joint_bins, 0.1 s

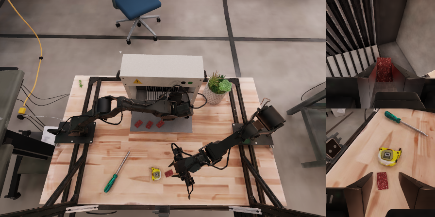R joints 29 108 50 17 8 6, -203 -43 68, -24 72 -65, 95 32 0, 42. L joints 5 137 111 -36 -46 -54, 168 -77 107, 75 -26 -61, -33 -94 0, 26. Camera -257 7 932, 41 0 -91, 1 -100 1

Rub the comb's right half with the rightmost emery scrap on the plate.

128 128 128 128 128 128 137 128 121 116 134 128 128 0
